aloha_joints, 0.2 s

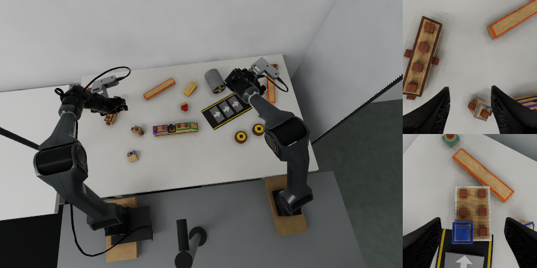R joints 20 120 -94 -32 68 88, 467 -259 103, 27 -43 -86, -84 -54 0, 81. L joints 6 107 -78 -25 53 19, 415 304 103, 26 -29 -92, 1 -95 30, 54. Camera -46 -5 908, 37 -2 -93, -9 -100 -2
[0.111, 1.868, -1.360, -0.441, 0.920, 0.336, 0.57, 0.347, 2.094, -1.634, -0.567, 1.185, 1.536, 0.86]

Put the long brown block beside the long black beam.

[0.129, 1.886, -1.371, -0.318, 0.857, 0.451, 0.56, 0.347, 2.094, -1.634, -0.567, 1.185, 1.536, 0.86]
